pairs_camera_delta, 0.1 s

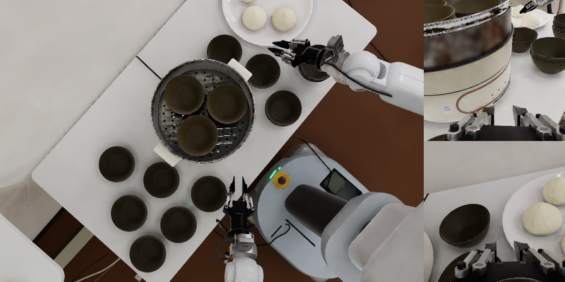R 196 -304 1114, -71 -37 60, 62 -73 27, 27. L 83 121 1084, 4 -81 59, 99 9 6, 27. Camera 1201, 0 -6 -100

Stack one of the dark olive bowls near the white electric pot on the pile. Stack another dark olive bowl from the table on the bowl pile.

R: position x=-37 y=-6 z=+1 rotation rx=+0.4 ry=+0.0 rz=-1.1 grip=+1 | L: position x=-32 y=+59 z=+1 rotation rx=-1.2 ry=-2.9 rz=-0.3 grip=+1
